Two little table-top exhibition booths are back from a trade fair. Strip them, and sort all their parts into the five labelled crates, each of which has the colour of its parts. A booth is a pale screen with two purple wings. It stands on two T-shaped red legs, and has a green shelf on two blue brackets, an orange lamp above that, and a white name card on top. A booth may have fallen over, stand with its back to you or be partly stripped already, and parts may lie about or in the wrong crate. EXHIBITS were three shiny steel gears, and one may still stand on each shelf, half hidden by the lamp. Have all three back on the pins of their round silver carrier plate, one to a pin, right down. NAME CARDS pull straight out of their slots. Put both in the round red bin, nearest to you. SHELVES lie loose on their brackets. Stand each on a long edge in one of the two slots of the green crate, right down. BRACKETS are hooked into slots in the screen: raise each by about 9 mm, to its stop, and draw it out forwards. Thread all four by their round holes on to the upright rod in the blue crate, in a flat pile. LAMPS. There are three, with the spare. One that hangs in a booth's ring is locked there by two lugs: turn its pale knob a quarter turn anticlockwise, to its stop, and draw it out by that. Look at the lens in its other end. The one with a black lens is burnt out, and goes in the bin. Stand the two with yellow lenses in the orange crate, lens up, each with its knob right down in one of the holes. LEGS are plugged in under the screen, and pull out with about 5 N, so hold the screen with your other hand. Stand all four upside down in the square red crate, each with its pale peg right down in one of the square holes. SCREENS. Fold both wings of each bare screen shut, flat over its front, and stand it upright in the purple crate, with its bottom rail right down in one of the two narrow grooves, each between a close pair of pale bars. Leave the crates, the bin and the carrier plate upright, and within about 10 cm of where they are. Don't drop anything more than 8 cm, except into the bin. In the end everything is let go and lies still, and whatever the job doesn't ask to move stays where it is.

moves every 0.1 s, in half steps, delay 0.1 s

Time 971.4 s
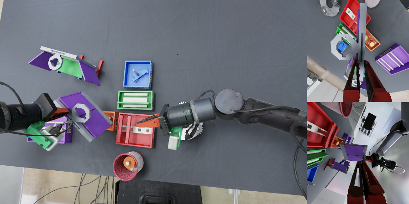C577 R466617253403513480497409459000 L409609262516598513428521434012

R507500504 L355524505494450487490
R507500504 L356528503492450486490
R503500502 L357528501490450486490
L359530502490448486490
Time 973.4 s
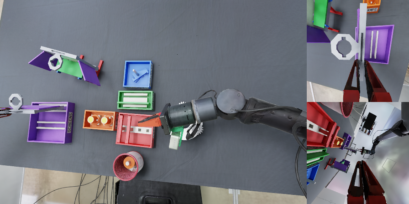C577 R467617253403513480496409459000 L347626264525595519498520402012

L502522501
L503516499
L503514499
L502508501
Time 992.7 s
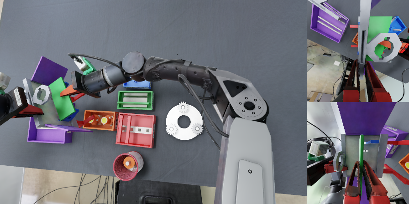C577 R415609275404506472508599494006 L403599260508600495586496550012

R570496542519492493495
R558504528529482488495
R544508516537476486495
R535512513540474485495
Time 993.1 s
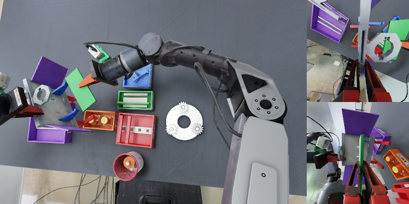C577 R427613280409519464515598513006 L403599260508600495586496550012

R531518508541470484495
R529524507544468483495
R535536508551462480495
R542544508558456475495
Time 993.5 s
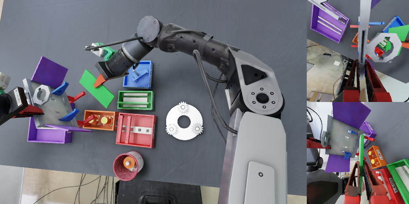C577 R435622281423544454520586547006 L403599260508600495586496550012

R542548508561454475495
R543548506563452476495
R544554505557456477495
R542558501551460480495
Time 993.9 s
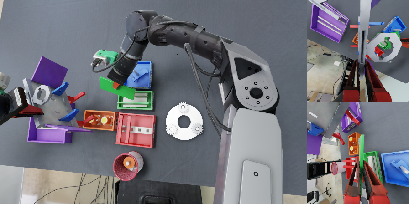C577 R446636284451579462510548587006 L403599260508600495586496550012

R533554500537470483495
R527550496525478487495
R517542496513488494495
R506534494504496498495
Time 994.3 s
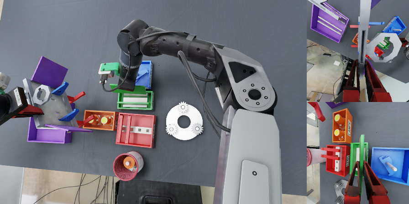C577 R449646284462587470500532595006 L403599260508600495586496550012

R504524498
R503516499
R503510502
R502508501
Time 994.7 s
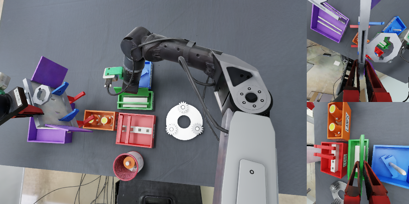C577 R450650284462588470501532595006 L403599260508600495586496550012

hold
hold
R501496503
R501494503
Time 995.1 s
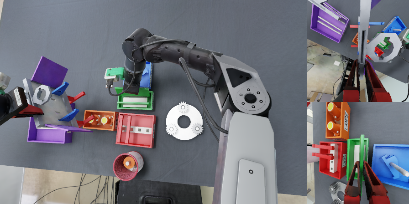C577 R450651284462588470501532595006 L403599260508600495586496550012

R501496503
hold
R499498497
R497498493
R498500492499498502495
R499504494
R499508497
R499510497
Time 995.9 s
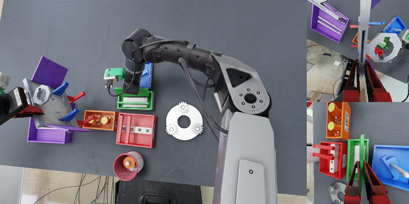C577 R450651283462587470499532595006 L403599260508600495586496550012

R499508497
R503506499
R506506499501500498495
R510506499500500496495
